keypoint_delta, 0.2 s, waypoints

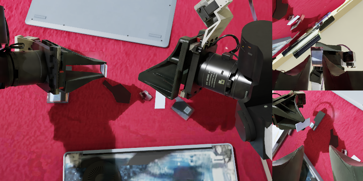R 16 579 250, -84 27 47, 52 67 53, 46. L -84 589 261, 78 54 32, 12 -62 77, 20. Camera 702, -2 94 35, 100 2 0

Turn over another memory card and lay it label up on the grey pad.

R492477503518540523531522511 L499469508455547511455530529
